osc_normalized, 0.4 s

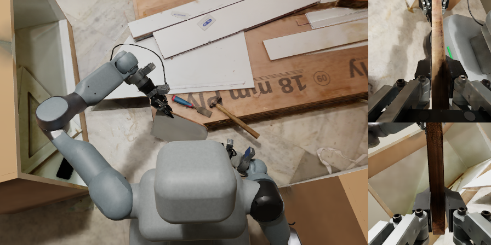R 260 -61 258, 43 89 17, 79 -27 -56, 14. L 363 62 344, -59 -61 -54, -79 27 55, 14. Camera -16 22 1367, 32 -1 -95, -3 -100 0

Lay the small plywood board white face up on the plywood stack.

[-0.210, 0.092, -0.096, 0.103, 0.276, 0.095, 1.00, -0.177, 0.108, -0.160, 0.094, 0.271, 0.103, 1.00]
